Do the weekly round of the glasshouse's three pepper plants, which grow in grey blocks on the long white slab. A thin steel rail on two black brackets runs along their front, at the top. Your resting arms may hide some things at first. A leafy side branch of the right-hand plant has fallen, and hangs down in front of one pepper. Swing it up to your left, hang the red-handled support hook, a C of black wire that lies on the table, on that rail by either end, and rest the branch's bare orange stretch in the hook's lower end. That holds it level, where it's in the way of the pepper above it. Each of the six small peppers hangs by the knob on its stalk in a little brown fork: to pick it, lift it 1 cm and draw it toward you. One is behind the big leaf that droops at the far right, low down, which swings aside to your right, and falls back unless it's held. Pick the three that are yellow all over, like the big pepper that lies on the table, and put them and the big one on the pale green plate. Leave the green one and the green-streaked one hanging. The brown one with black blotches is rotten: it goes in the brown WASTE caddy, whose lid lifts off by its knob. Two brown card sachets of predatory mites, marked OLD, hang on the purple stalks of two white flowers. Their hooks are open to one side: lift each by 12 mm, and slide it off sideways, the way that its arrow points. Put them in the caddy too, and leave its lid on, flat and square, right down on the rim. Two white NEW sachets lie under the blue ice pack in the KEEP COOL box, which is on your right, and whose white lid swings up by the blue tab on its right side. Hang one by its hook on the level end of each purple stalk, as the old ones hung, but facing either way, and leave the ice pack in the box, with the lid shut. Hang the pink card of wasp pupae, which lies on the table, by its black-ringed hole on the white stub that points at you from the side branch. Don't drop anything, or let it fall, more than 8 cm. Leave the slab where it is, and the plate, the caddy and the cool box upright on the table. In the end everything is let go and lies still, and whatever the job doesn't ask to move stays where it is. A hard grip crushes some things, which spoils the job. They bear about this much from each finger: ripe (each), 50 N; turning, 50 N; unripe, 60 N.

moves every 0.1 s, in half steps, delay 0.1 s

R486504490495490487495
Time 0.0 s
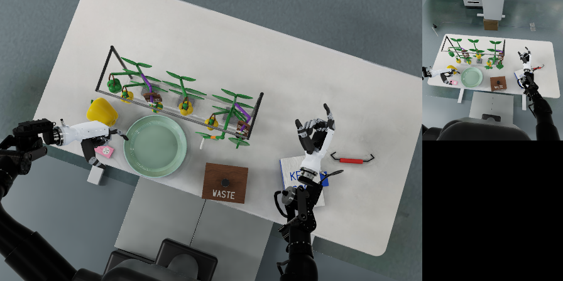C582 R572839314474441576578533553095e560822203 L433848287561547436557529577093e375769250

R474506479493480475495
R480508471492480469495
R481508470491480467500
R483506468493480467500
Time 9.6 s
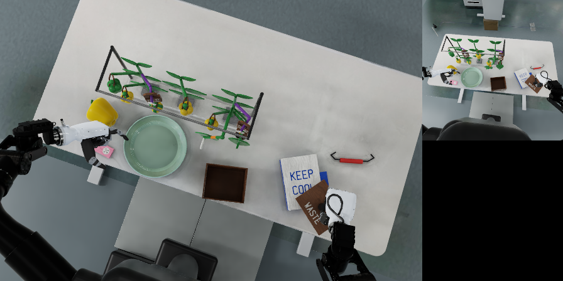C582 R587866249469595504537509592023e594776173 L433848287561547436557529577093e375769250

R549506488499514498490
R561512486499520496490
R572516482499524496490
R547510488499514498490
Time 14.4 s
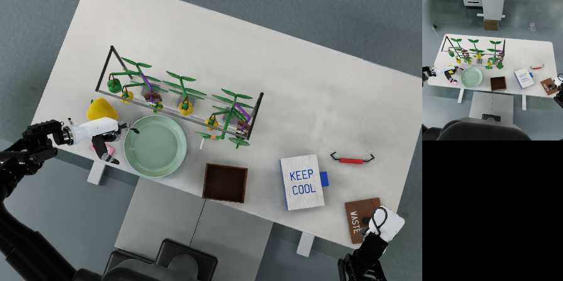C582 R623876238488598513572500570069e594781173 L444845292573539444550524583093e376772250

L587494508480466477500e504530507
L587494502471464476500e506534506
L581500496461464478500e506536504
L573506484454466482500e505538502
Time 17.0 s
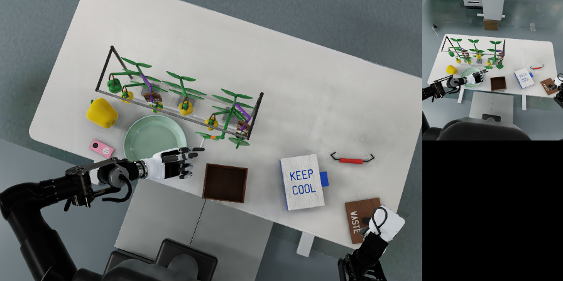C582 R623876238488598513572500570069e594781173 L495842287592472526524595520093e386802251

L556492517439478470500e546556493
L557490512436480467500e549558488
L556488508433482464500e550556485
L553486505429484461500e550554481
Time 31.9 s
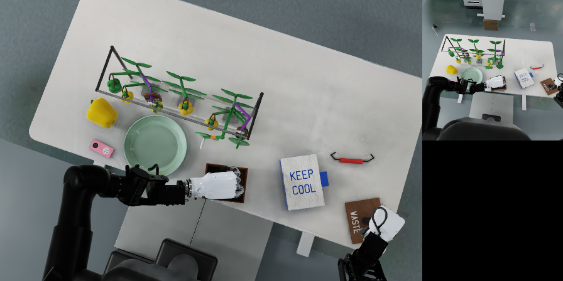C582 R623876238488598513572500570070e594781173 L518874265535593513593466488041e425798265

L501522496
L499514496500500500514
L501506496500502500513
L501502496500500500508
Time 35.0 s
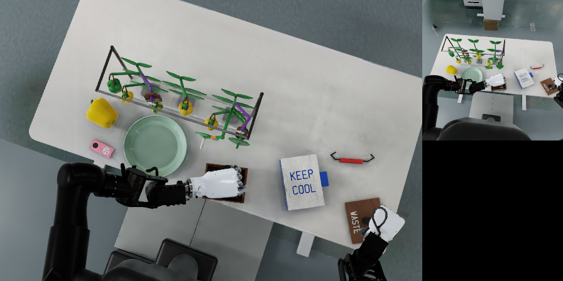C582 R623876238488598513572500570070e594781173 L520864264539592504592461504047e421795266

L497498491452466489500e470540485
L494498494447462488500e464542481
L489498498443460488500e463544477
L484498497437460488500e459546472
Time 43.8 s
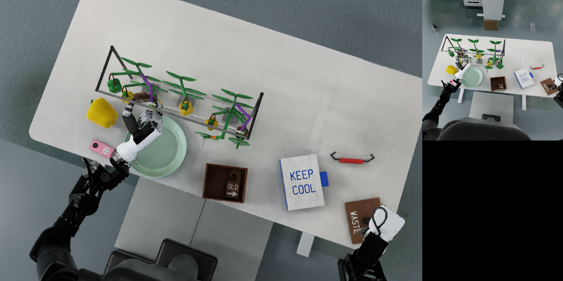C582 R623876238488598513572500570071e594781173 L456829322490476597599500510041e395833220

L491500499
L492502496
L494502494
L496500493
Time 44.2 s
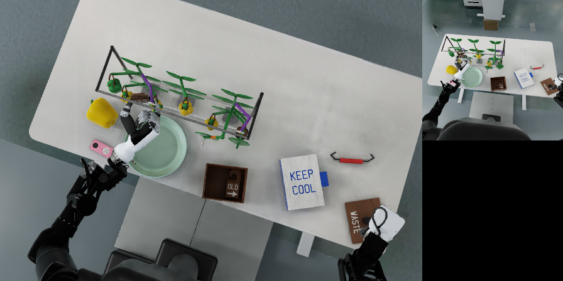C582 R623876238488598513572500570071e594781173 L454829321490476597599500510041e394832219

L495498491
L493498492
L494502494
L494502494
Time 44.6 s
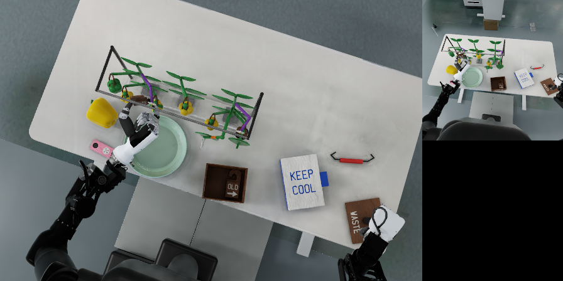C582 R623876238488598513572500570071e594781173 L454829320490476597600500510041e393832218

L496500493
L495500491
L496500495
hold
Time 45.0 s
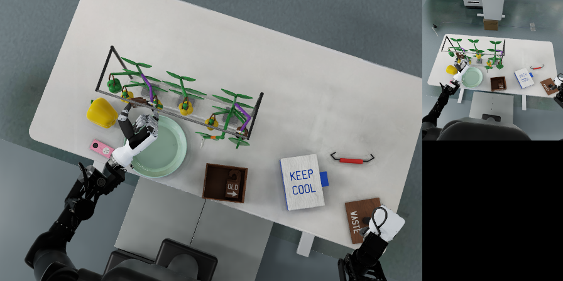C582 R623876238488598513572500570071e594781173 L453829318490476597600500510041e392832217

hold
hold
L496498499501500504490e494496502
L495496498507500514490e487492505
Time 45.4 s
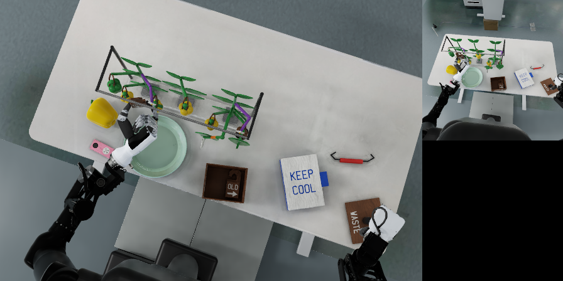C582 R623876238488598513572500570071e594781173 L453828318490476596599500510041e391832217

L490492497517500526490e475484508
L488488496526500538490e465476514
L487484494532502550490e457468517
L486478490538504557490e450460519
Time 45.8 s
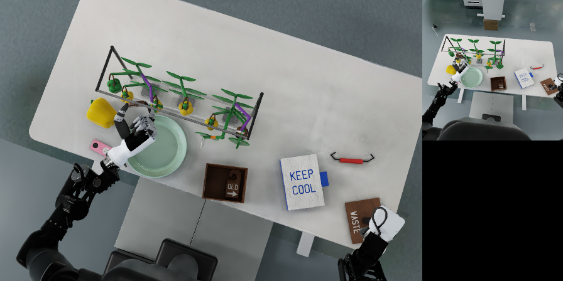C582 R623876238488598513572500570071e594781173 L451827317497460592597520512041e386828218

L486478484546508560490e446452521
L488482477550510565490e446444521
L492486471550514567490e445438519
L492492465550518567490e449432517
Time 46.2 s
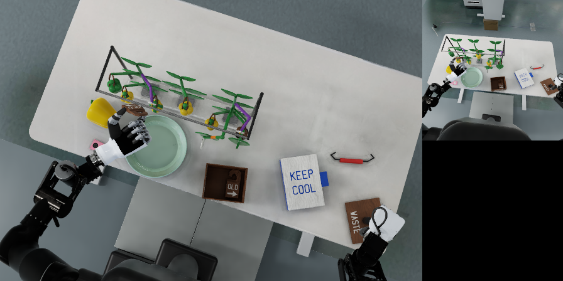C582 R623876238488598513572500570071e594781173 L449823313527437573580556519041e376819222

L491500461550522565490e453428516
L490508457547526562490e458428514
L487514456541528558490e466430512
L485520456536528551490e472434510
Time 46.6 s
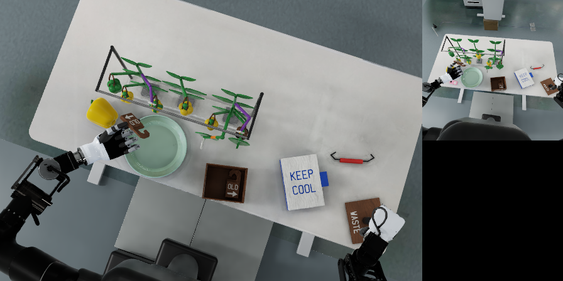C582 R623876238488598513572500570071e594781173 L448824304567438541553578533041e367805225

L484522459530526545490e477440508
L481518469524520538490e482448504
L483514474516516528490e488460502
L488512483508510516490e494476502
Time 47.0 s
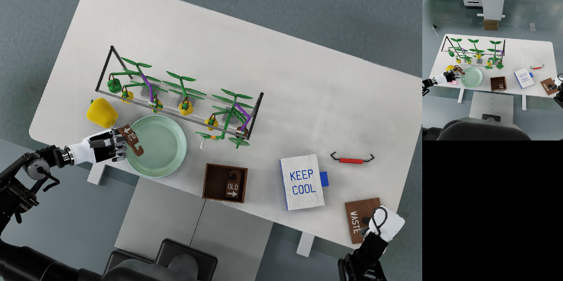C582 R623876238488598513572500570071e594781173 L445828296588456516534584542041e363795227

L496506493503504508490e498490501
hold
hold
hold
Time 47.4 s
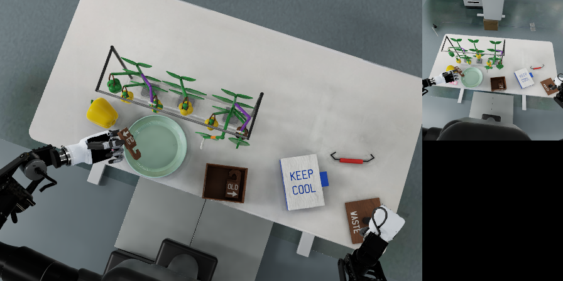C582 R623876238488598513572500570071e594781173 L444829295591460513531585543041e363792227

hold
L502502499e500502500
L508506499504502501490e503508503
L518512498507506502490e507514508
L529516499510508503490e512520515
L542516498514510504490e515524520
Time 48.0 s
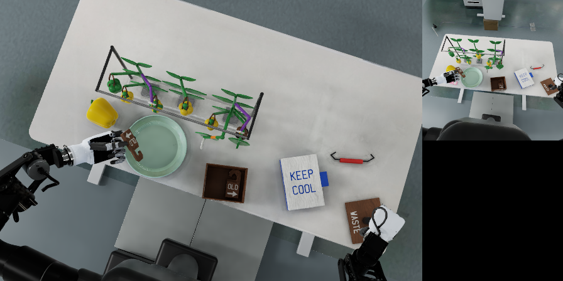C582 R623876238488598513572500570071e594781173 L447832294592462509530584544041e364794228

L554518496516512503490e522528526
L564520495520516504490e528530533
L577518491525520506490e534530539
L588514487529524505490e540530543
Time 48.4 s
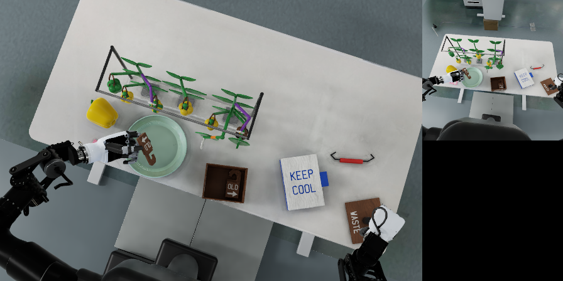C582 R623876238488598513572500570071e594781173 L457838292594467494531580552041e368799233

L599510479534530505490e547528550
L607508472538534506490e555522555
L615504465542538505490e562516559
L616500456546544505490e570510563
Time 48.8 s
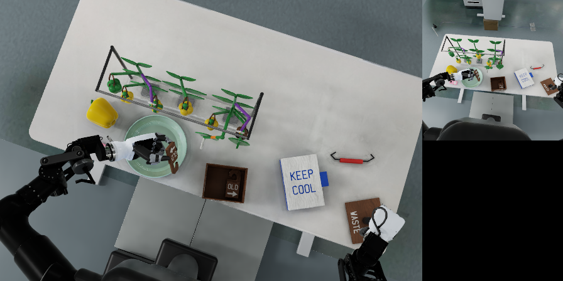C582 R623876238488598513572500570071e594781173 L476844285592480466538568562041e378804243

L615496448550548504490e576502563
L611496441554552505490e580492561
L603498435557556506490e586482559
L592500435561558505490e588472554
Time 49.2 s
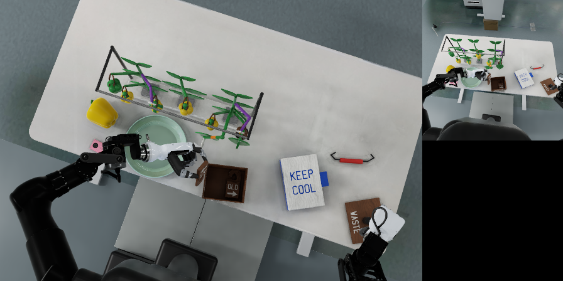C582 R623876238488598513572500570071e594781173 L497848273573505432558548566041e392803255

L577506436563560504490e589462550
L563510438561562506490e591456543
L548512450562564508490e590450535
L534516459562564508490e587444527
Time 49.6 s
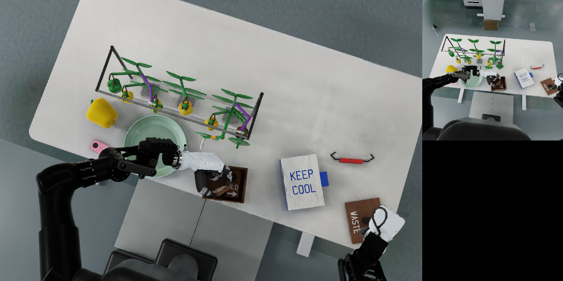C582 R623876238488598513572500570071e594781173 L510853259536544418583525550041e410796264

L521520474561562511490e582442518
L511520488559560512490e577442510
L503518501555556513490e573442503
L498514513551552514490e566444496
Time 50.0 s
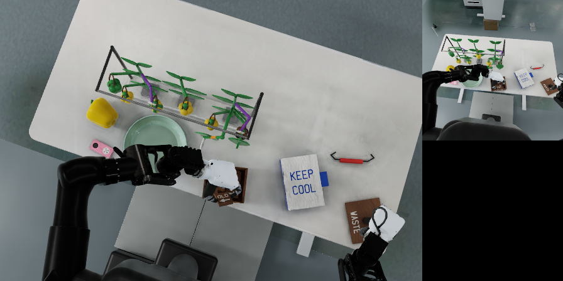C582 R623876238488598513572500570071e594781173 L511859255497578438596519519041e425785268

L496508525548546515490e559448493
L493504530541540514490e549454489
L491500530536534513490e540460488
L495496529529526511490e532468489
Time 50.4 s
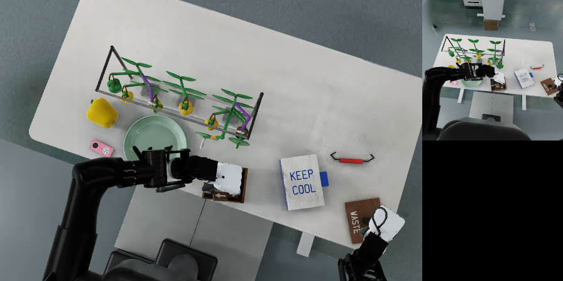C582 R623876238488598513572500570071e594781173 L508863260472592471596528496041e436776266

L497496522520520508490e525478492
L498498513512512504490e515486495
L499498504505504502490e506494498
hold
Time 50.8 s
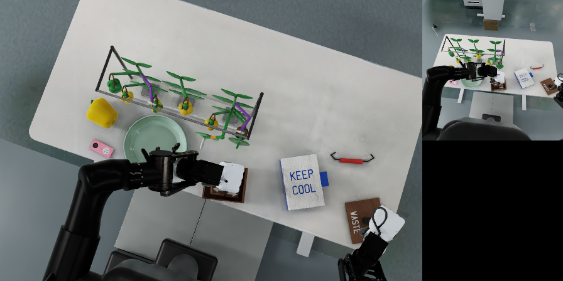C582 R623876238488598513572500570071e594781173 L507862264465593486593534488041e440772265

hold
hold
hold
L502512499
L502524499
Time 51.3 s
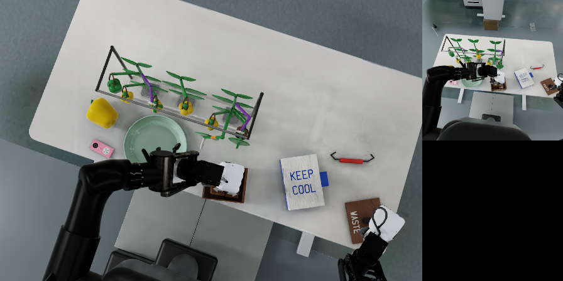C582 R623876238488598513572500570071e594781173 L507863264465593487593534488041e441772265

L499532498
L497532499
L497528499
L499526498
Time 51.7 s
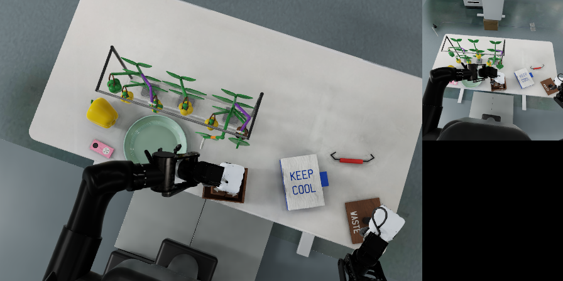C582 R623876238488598513572500570071e594781173 L507868264465593487593534488041e442776265

L500528500e496530501
L499528498e496532501
L496528495
L497522497
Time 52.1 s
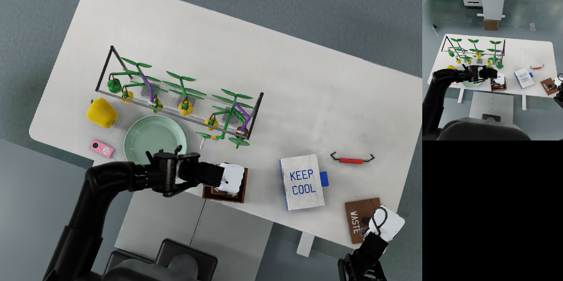C582 R623876238488598513572500570071e594781173 L508873264465593487593534488041e442780265

L497514499
L497506499500500500514
L499502498500500500514
L497502499500500500507
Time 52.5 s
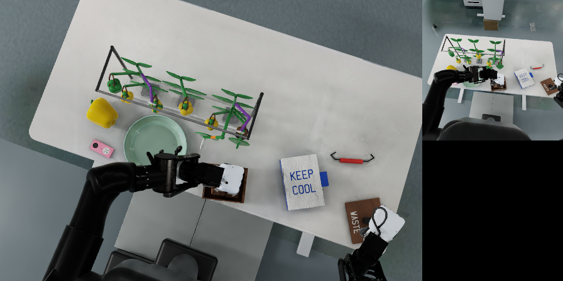C582 R623876238488598513572500570071e594781173 L508875264465593487593534488042e442782264

hold
hold
hold
L498490501500500500508
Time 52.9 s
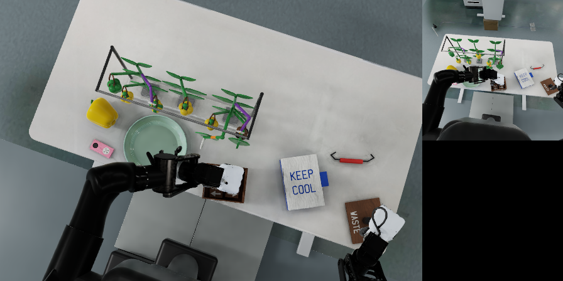C582 R623876238488598513572500570071e594781173 L508875264465593487593534488044e442782264

L500478500500500500508
L503468503500498500505
L503466503
L501466502e485488505
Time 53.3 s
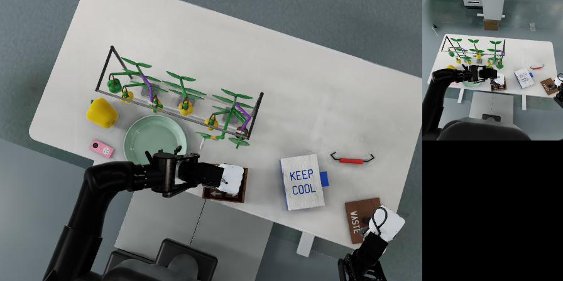C582 R623876238488598513572500570071e594781173 L507871264464592487593534489048e441780265

L501472502e485494505
L498490501
hold
hold
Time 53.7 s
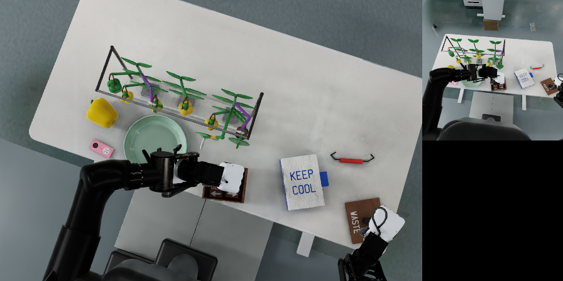C582 R623876238488598513572500570071e594781173 L507867264465593487593534489048e439778266

hold
L499498496495498498500e492504503
L494500489485490493500e475512507
L487500486472476486500e451524511
L481498487459464480500e426536513
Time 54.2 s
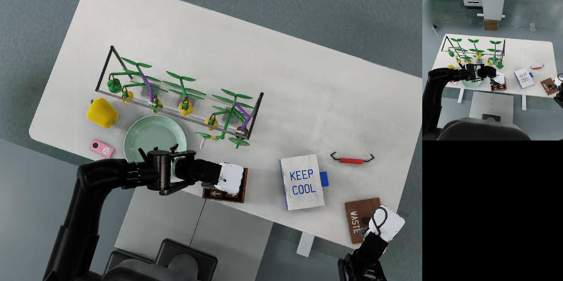C582 R623876238488598513572500570071e594781173 L507866262470593478595529491048e435780266

L470492498452452476500e403544508
L458486512447442474500e384548500
L442480535448432471500e366548485
L421478561450424471500e356540469
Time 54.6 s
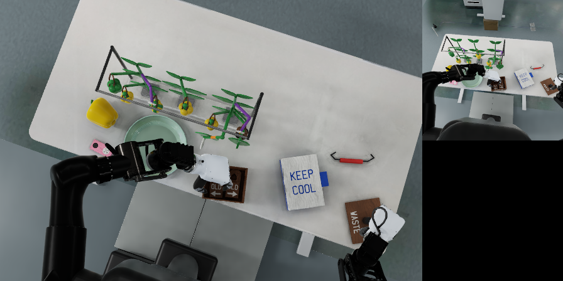C582 R623876238488598513572500570071e594781173 L504861262503580441598511519048e416788267

L395480582453418474500e352528451
L369482598461416478500e355514435
L345486602469416483500e366494423
L326488597475418489500e380474416
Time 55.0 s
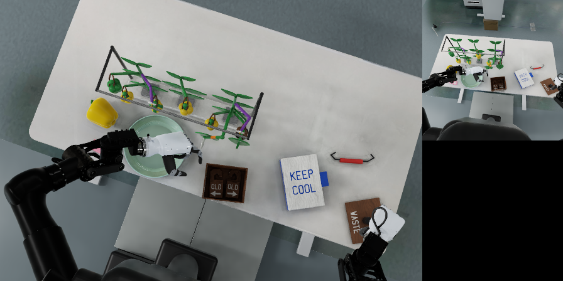C582 R623876238488598513572500570071e594781173 L484853280556553436573504568048e388793257

L317486588481424494500e398458417
L318484573487432500500e418446420
L331480556491442505500e437440428
L353480540494452506500e457438441
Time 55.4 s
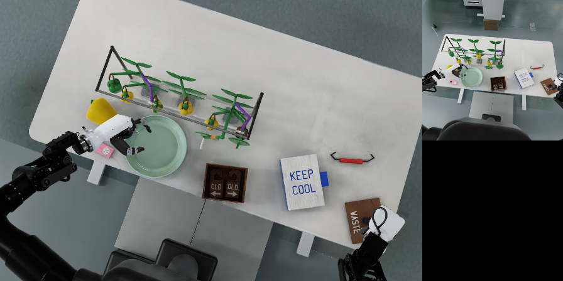C582 R623876238488598513572500570071e594781173 L451847298585542469530510595048e369785241

L380482526496464508500e472444455
L413482517498474507500e483456468
L448492507499484504500e492472482
L477502500499494503500e498488494
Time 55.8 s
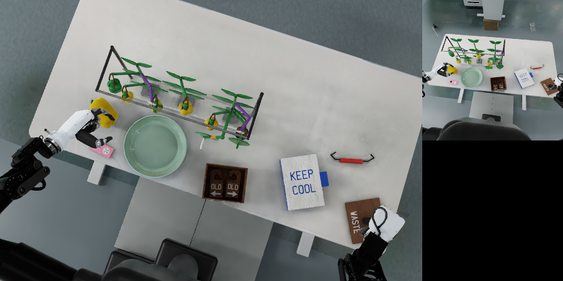C582 R623876238488598513572500570071e594781173 L430842304589544489506513599049e363775233

L496500499
hold
hold
hold
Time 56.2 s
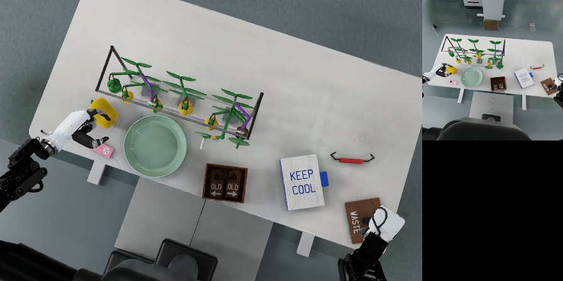C582 R623876238488598513572500570071e594781173 L428842304589545490504513599049e363775233

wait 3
L503508508501498502500e501508504
L513522525504494507500e505532509
L525536549510488509500e510562516
L530546564513478508500e517586518
L530548570512468504500e527600516
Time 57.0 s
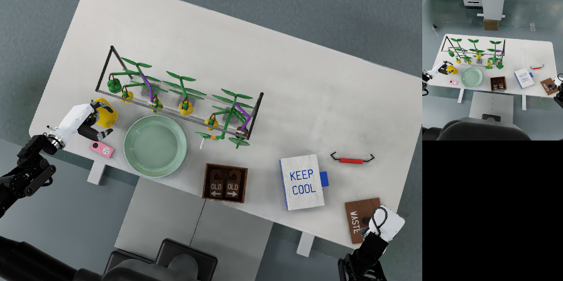C582 R623876238488598513572500570071e594781173 L430847312586551500496507600049e364782234

L525542567508460499500e533602510
L513536557505458496500e537594502
L507530538502464493500e533576497
L504522518500478494500e524548496
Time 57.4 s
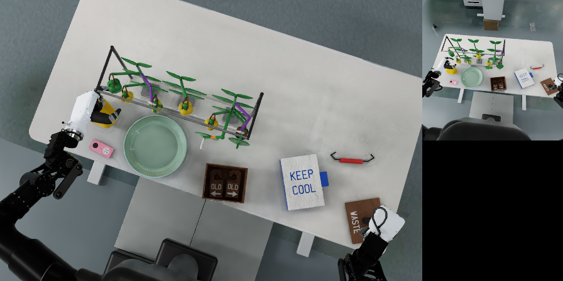C582 R623876238488598513572500570071e594781173 L432853327581552528468499595049e370800236

L504512505499492496500e509522497
L501504502
hold
hold
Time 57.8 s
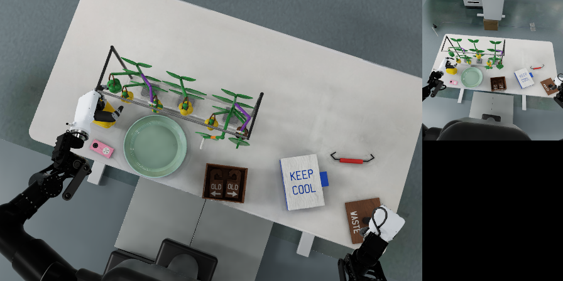C582 R623876238488598513572500570071e594781173 L432855328580550533462500593049e373805236

hold
L510506503
L520512508
L522510509
L524508509
L524512509
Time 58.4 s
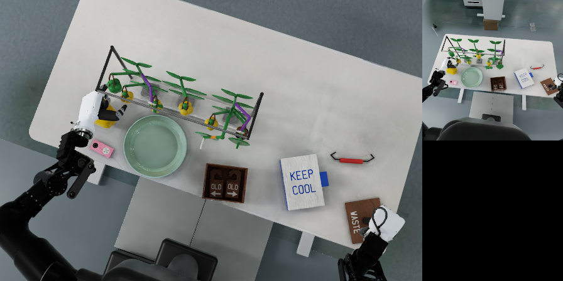C582 R623876238488598513572500570071e594781173 L435857330580550533462500592049e375807237

L522508507502500499494
L512502504502500499494
L507500502499502498472
L503500501500500500473
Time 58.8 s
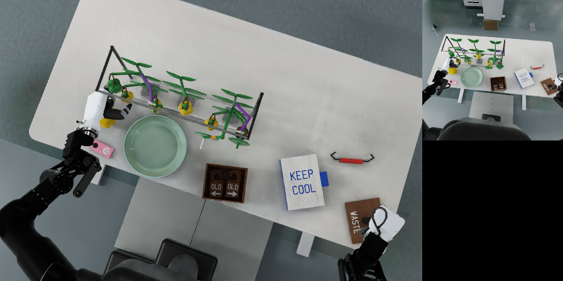C582 R623876238488598513572500570071e594781173 L438859331580550533462500592044e377810239

L503500501500500500484
L502500499500500500485
L502500499500500500485
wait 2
L500492500
L500486500e497502492
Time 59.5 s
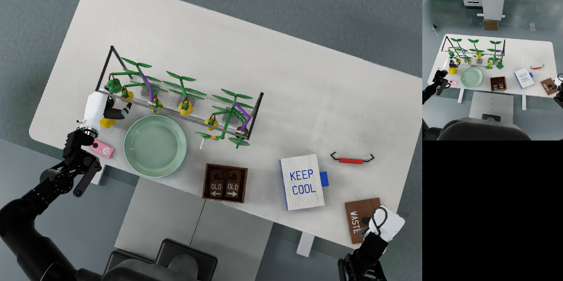C582 R623876238488598513572500570071e594781173 L438859331580550533462500592040e378810239

L500482500e496502493
L501490497
L501494489
L500494483
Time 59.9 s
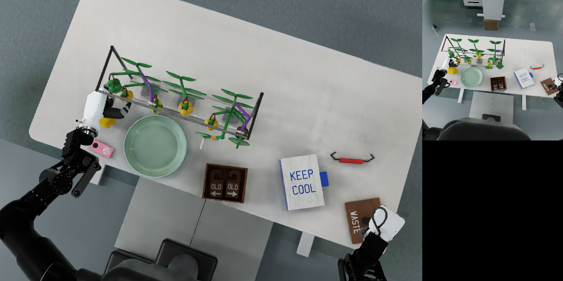C582 R623876238488598513572500570071e594781173 L438856330580550533462500592040e377809238

L499498479
L500500481
L499500484
L495502487
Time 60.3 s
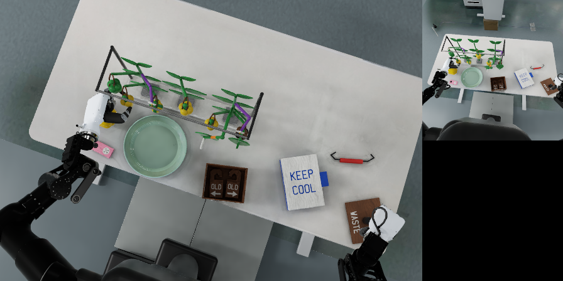C582 R623876238488598513572500570071e594781173 L439855327580550533462500593040e375809236

L496502489
L496500489
L496500489
L497502491e497508486
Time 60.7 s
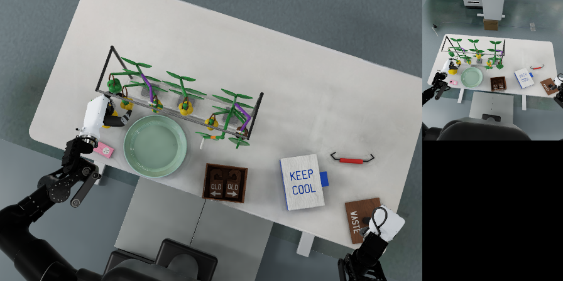C582 R623876238488598513572500570071e594781173 L439855324580550533462500592040e374809235

L497502491e499510485
L500506487
L499504490
L497498492
